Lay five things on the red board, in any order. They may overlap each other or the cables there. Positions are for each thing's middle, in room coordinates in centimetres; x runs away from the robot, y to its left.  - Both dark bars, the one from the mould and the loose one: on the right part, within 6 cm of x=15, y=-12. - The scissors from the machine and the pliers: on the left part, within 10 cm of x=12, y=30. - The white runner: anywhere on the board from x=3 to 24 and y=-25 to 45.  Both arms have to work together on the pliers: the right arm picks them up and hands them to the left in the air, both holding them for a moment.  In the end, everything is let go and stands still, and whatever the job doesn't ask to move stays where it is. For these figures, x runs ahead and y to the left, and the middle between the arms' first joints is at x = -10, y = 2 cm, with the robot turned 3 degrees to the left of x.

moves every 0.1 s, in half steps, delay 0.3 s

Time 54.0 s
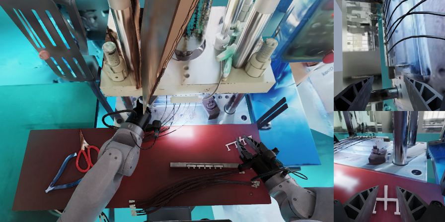C564 R561667301461529588592506539024e620576238 L485656339531522593493598479045e426651215

R511472474 L502502531494486501500
R524452463495482494500 L506502546493482503500
R540440457493468490500e476378465 L507504552492480504500
R560426467497462483500e470372432 L507502549492482504500
R568418470497456483500 L506502543493484503500
R568430480499464484500e462408446 L502504538495486504500
R556446484500472486500e469438458 L503506534495488504500
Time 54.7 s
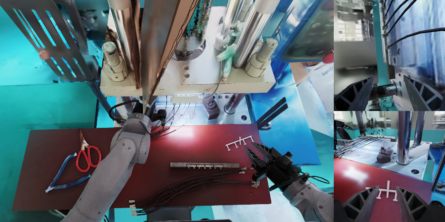C564 R566660292450535580586506551024e617563239 L485658348516528594493596472045e434654222

R532472493501488491500 L502506528495490504500
R512490501 L500504527496490502500
Re505504476 L501502516497494500500
Re505504476 L503500507
R497496500 L502500501500500500460
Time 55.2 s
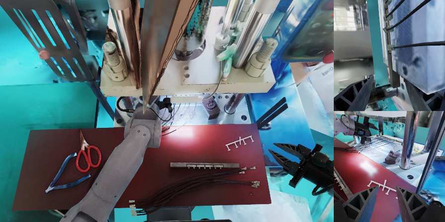C564 R577648287437541566572500569024e611546228 L485659357503533594494594467045e442655232

L500502500500500500460
L500500500500500500467
L500500500500500500485
L500500500500500500485
L500500500500500500485
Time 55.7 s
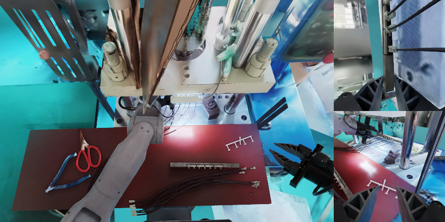C564 R577648287437541566572500569024e611547226 L485659358502534594494594466015e443655234

L500492500507500497490
L500482500515498493490
L497476500521496491490
Re508512461 L494474501524496487490
Re509516453 L494480501520496485490
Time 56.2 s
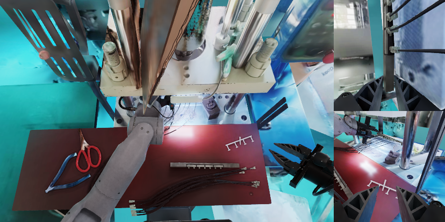C564 R577648287437541566572500569024e611547225 L486658358503529596496596471015e444655232

R500492510 L496486499516496484490
L497490500511496478490
Re506514465 L497494500504496473490
Re507518456 L497496500502496477490
R500496503 L497496500502498480490
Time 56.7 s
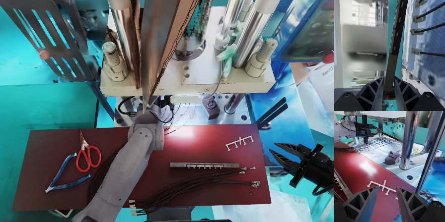C564 R577648288437541566572500569024e612548220 L485652359503512599510599487013e446656227

L500496500503498490490
R500504497
R500504497
hold
hold
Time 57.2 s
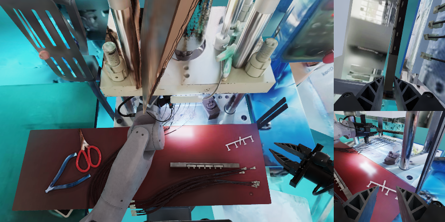C564 R577648287437541566572500569024e613550217 L485652359502511599523597489013e450657225

hold
hold
hold
L503502482502510501490
L504502463504518505490
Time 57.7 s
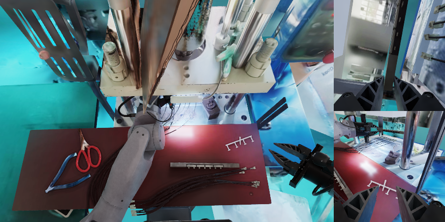C564 R577648287437541566572500569024e613550216 L485652359502511599524597489013e449657224

L498506444504526505490
L496506433502530504490
L490506431500528503490
L488504435499526502490
L483500434500526503490
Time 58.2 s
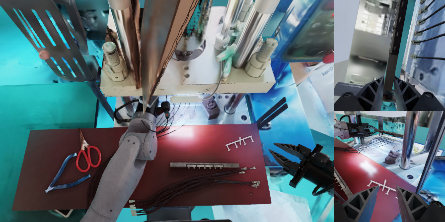C564 R577648287437541566572500569024e613550216 L487652349520508598520597488013e440655216

L480496432502526504490
L484494430501522506490
L490492429501518508490
L507490429503514507490
L517492428503510507490
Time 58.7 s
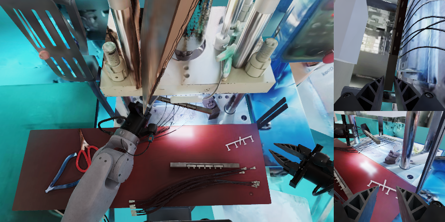C564 R577648287437541566572500569024e613550216 L484651332541508591515598484013e425648203

L548496433503514510490
L570500440501518513490
L584504444500518514490
L588506450498516516490
L583516456493512517490
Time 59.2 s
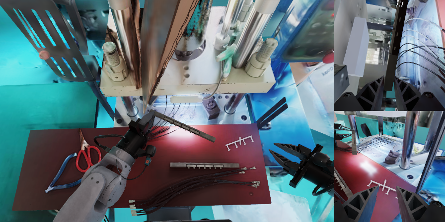C564 R577648287437541566572500569024e613550216 L492649315551510585504599486013e418642194

L578518463489508519490
L563524471478504516490
L548526480472500515490
L526530494467496511490
L516532502463494508490
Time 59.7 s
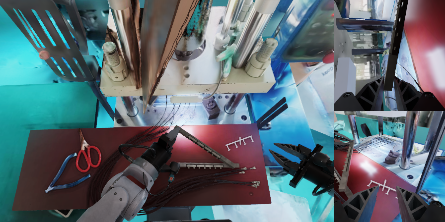C564 R577648287437541566572500569024e613550216 L510655305556525579487597478013e422645196

L506528502465490504490
L507524497470488501490
L505522493476490500490
L503518495478494499490
L500510500488496499514
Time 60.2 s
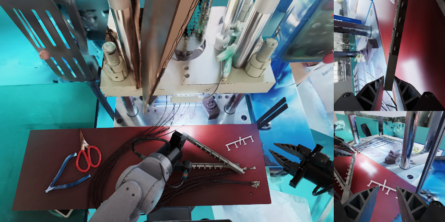C564 R577648287437541566572500569024e613550216 L514664303549553569481584449013e434652202

L499502504497498500511
L499500502499500502509
hold
hold
hold
